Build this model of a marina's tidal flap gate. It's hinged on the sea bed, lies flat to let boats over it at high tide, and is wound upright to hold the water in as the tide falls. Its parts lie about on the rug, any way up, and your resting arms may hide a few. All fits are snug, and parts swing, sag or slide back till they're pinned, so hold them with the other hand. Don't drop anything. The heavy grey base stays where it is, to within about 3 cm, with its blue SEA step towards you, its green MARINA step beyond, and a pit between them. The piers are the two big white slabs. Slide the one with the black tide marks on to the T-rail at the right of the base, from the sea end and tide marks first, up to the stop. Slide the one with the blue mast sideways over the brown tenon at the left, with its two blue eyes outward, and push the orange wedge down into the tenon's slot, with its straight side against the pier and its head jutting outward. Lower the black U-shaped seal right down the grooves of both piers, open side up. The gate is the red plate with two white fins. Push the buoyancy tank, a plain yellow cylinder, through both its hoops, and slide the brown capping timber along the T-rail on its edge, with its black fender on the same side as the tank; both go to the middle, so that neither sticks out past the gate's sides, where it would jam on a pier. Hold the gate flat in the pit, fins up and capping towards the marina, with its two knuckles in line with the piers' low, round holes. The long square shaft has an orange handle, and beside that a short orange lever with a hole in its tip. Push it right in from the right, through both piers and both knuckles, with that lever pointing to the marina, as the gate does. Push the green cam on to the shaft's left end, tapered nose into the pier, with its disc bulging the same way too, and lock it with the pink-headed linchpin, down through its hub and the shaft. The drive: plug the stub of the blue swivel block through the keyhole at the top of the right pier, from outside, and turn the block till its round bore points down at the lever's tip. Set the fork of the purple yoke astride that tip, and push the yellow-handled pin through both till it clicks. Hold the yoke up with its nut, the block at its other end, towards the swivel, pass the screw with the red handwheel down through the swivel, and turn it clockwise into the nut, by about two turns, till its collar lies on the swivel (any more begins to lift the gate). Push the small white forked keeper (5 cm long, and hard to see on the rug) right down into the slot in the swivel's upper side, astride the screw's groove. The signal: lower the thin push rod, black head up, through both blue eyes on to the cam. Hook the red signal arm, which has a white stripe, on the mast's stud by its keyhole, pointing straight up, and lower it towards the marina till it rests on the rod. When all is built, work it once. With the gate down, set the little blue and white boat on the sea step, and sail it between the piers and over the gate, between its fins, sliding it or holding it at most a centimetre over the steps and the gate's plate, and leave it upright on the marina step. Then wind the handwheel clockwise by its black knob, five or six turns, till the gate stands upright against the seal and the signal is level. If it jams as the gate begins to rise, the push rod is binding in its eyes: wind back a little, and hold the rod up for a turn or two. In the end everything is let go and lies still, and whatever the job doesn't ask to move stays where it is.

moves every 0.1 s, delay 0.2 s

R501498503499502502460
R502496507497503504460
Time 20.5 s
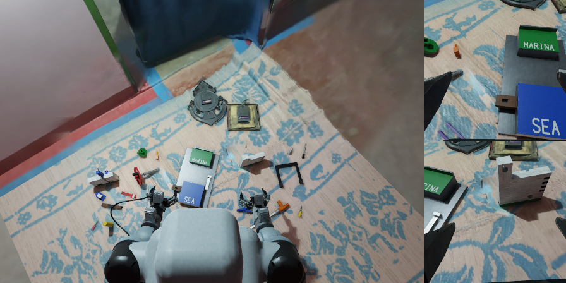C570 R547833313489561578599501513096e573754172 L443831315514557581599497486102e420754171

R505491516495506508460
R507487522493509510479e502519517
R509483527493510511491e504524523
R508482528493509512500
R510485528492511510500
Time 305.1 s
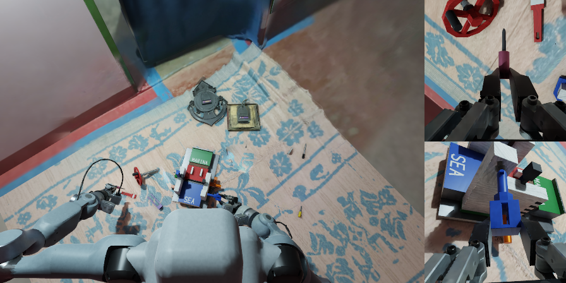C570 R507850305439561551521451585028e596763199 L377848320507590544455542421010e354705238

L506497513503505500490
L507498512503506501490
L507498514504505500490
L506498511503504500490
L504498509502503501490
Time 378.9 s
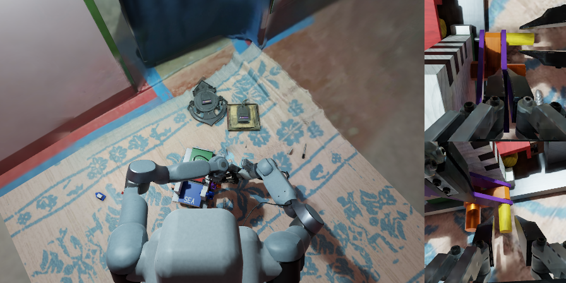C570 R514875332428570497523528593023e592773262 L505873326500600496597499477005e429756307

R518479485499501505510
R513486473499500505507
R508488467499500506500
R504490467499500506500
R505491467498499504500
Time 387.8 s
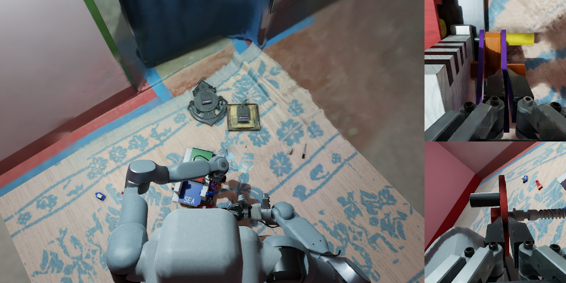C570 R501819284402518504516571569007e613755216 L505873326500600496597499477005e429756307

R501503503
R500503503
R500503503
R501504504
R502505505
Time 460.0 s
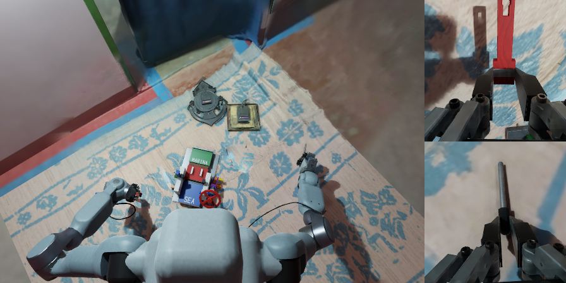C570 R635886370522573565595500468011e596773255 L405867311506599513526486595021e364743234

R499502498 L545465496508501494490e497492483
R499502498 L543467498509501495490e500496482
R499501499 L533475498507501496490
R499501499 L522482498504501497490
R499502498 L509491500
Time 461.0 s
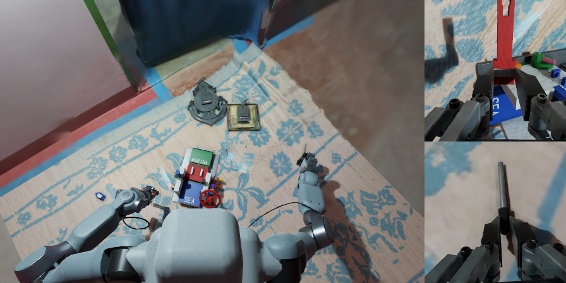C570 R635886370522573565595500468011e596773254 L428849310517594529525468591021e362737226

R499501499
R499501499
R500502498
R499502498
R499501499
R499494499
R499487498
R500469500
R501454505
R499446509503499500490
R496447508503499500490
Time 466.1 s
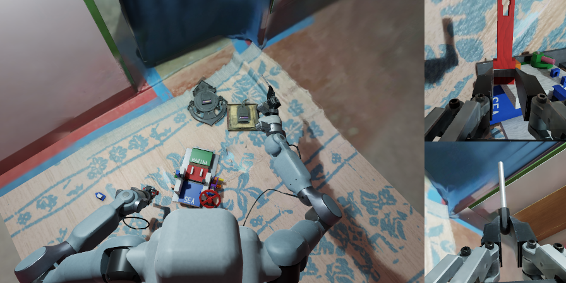C570 R562783431495497600543410499011e600760275 L428848310517594529525468591021e362737226

R394433491522478477490e493484529
R394440480522478477490e493483528
R395447469523478477490e493482527
R396457458524477477490e493480527
R401468450523477477490e493478526
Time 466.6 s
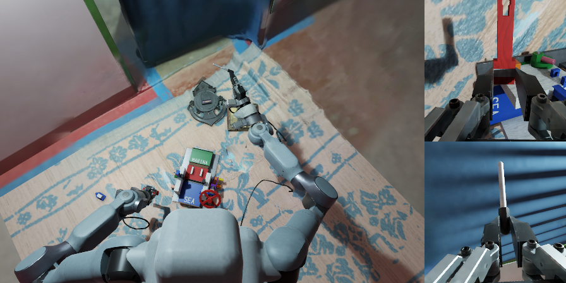C570 R509750423450469581507405468011e597752289 L428848310517594529525468591021e362737226

R409480443523477477490e493477525
R417491438523477477490e493477523
R426504435522477477490e492476522
R437513434521478477490e493475521
R449522435521478477490e493474519
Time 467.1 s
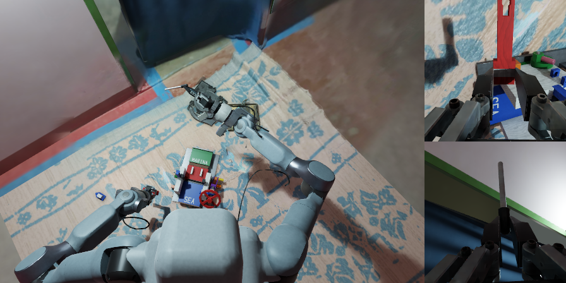C570 R464742392411473537492429430011e593741301 L428848310517594529525468591021e362737226

R460530438520479478490e493474518
R472537444519480478490e493474516
R482542448518481478490e493475514
R492543455518482479490e494475513
R501545461516483479490e494475511
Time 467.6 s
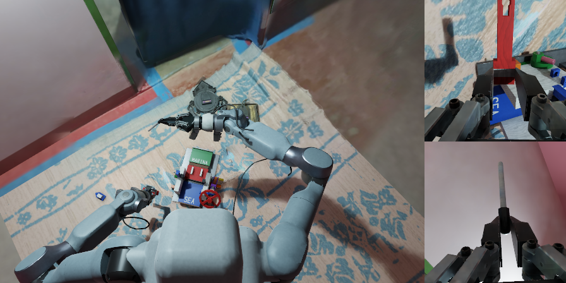C570 R446758362400507497501463407011e589728310 L428848310517594529525468591021e362737226

R509545468515484480490e494476510
R514542475514485481490e494477509
R518540481513487482490e495479507
R521535486512489483490e496480506
R523532489510490485490e496482505
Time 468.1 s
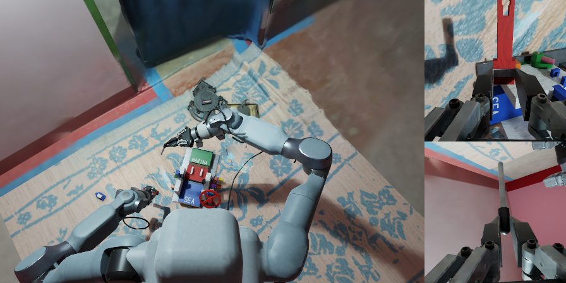C570 R451781347413545477519488403011e587717314 L428848310517594529525468591021e362737226

R522527493509490487490e496484504
R522524496508492488490e496486504
R519519499507494490490e497488503
R516514499505495492490e498491502
R511510498503496494490e498494502
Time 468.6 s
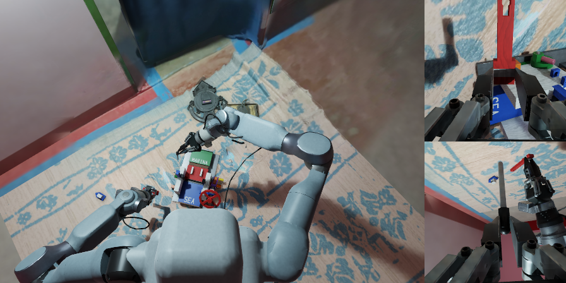C570 R463795345430567475532498405011e585709316 L428848310517594529525468591021e362737226

R507506499502498497490e498496501
R503503499e499498501
R501502499
hold
hold
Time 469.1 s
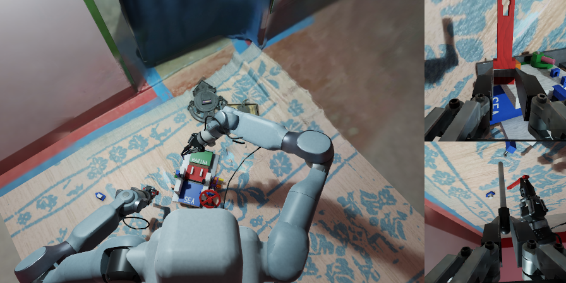C570 R466797345434571475535499406011e583707317 L428848310517594529525468591021e362737226

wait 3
R497505504500499498490
R494510508500497496490
R489519513500496494490
R487527517500496493490
R490521513499498494490
R489522508500499496490
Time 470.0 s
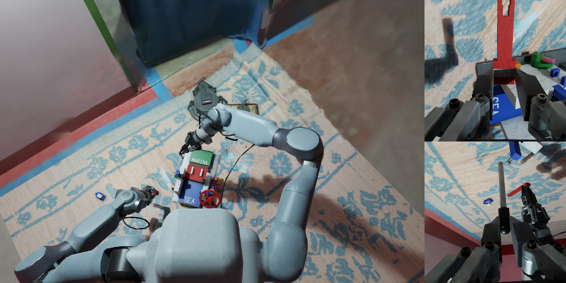C570 R461804348442576471541497409011e574709321 L428848310517594529525468591021e362737226

R486527504
R485527498499499498490
R488528494499501499490
R488529493500502502490e495527496
R491526489e499527495
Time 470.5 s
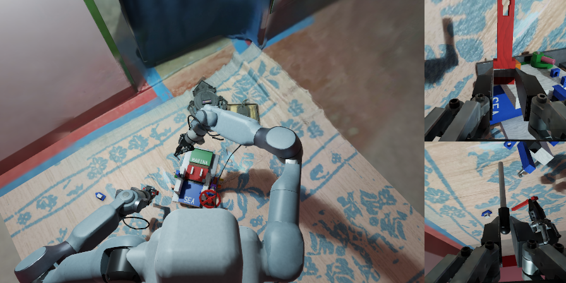C570 R454816349445578471541496409011e563716323 L428848310517594529525468591021e362737226

R494521486499503504490
R497517488500504505490
R502518484499503504490
R500514487499502504490
R500511490499501503490
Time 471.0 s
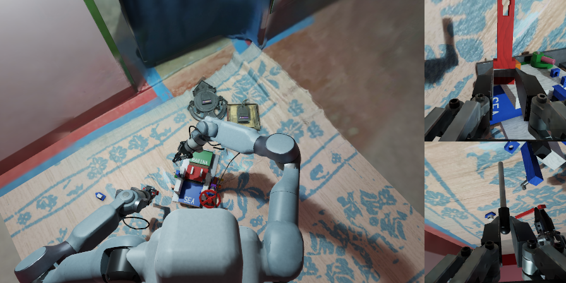C570 R453827344439575474537498407011e564725321 L428848310517594529525468591021e362737226

R501511493
R501509495500501501490
R502508496e507513494
R502508495499501501490e507513493
R499504496499502502490
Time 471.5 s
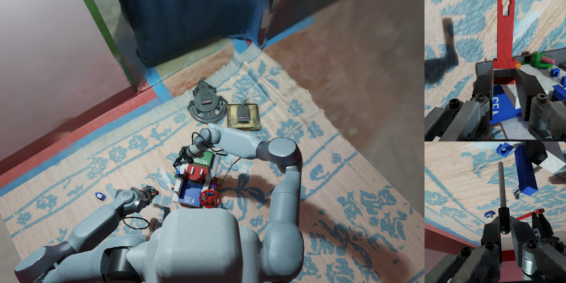C570 R453832341437573475536499407011e567730319 L428848310517594529525468591021e362737226

R499504498
R500505500
R499504500
hold
hold
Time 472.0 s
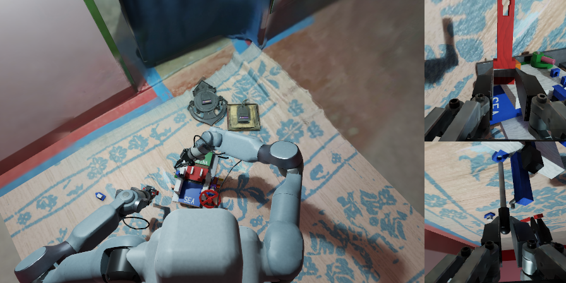C570 R453835340435572475535499406011e568733317 L428848310517594529525468591021e362737226

hold
R500501499500499500490
R501503498500498500490
R501503499
R502504499
R501505499
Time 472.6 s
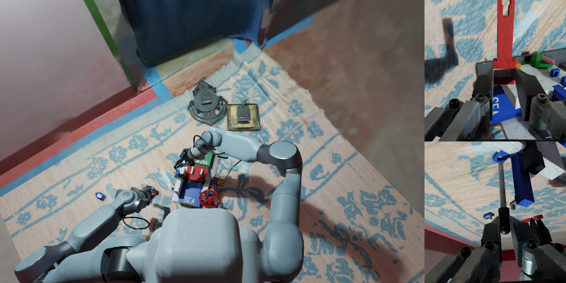C570 R453835339436572474536499407011e568734317 L428848310517594529525468591021e362737226

R501505499
R501505499
R501505500
R500507499e499510496
R501509499e499511496
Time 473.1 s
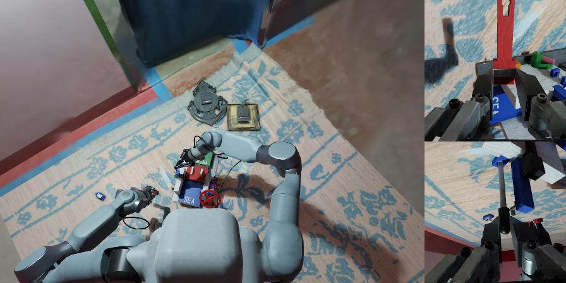C570 R453837339436572474537500407011e567735317 L428848310517594529525468591021e362737226

R501508500
R501508500
R501508499
R501508499
R501509500
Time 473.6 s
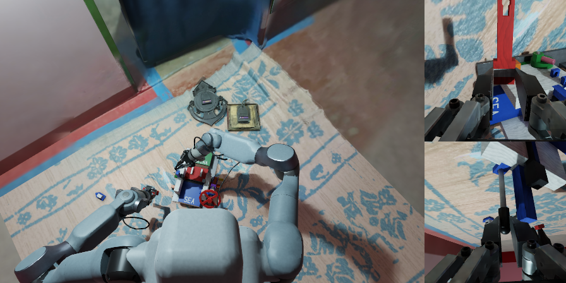C570 R453841339436572474536499407011e566738316 L428848310517594529525468591021e362737226

R501508500
R501506499
R501505499e500508496
R501505499e500509496
R500505500
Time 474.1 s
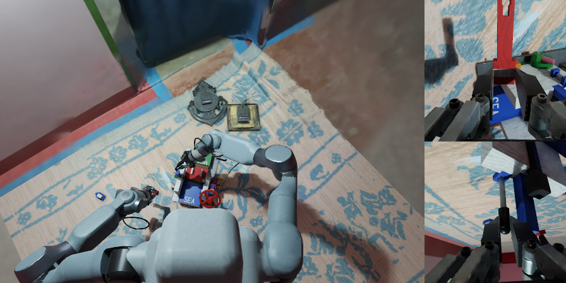C570 R453844339436572474537500407011e565740315 L428848310517594529525468591021e362737226

R501506500
R501508499
R501508499
R501508500
R501509500
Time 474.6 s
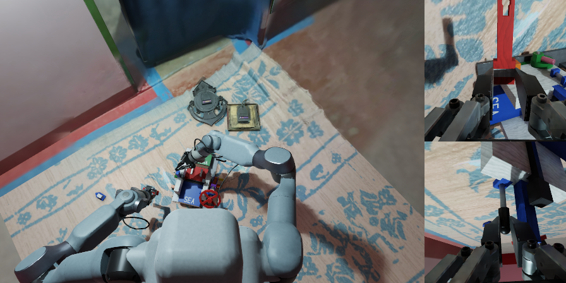C570 R453847339436572474536499407011e564743314 L428848310517594529525468591021e362737226

R501509499
R501508499
R501506499
R501506499e499509495
R501506499e499509495
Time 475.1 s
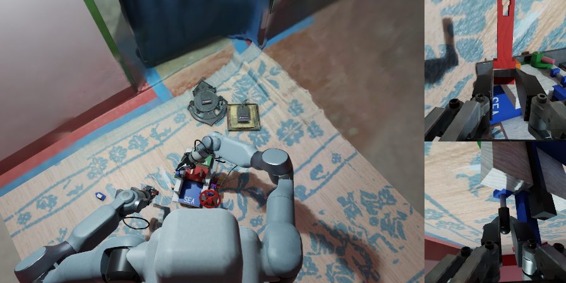C570 R453850339436572474536499407011e562745313 L428848310517594529525468591021e362737226

R500505499
R501503499
R501503499
R501502499
R501502499
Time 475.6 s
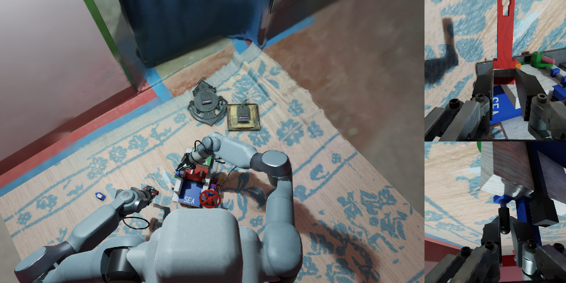C570 R453851339436572474537499407011e562747312 L428848310517594529525468591021e362737226

R501502499
R501502499
R501502499
R501502499
R501502499
R501502499
R501502499500500500514 L502498499502502499490
R501502499500500500512 L503497498504504499490
R504498501500500500509 L505494495507508498490
R507492504 L508490493510511496490
R514484506 L508489490511512496490
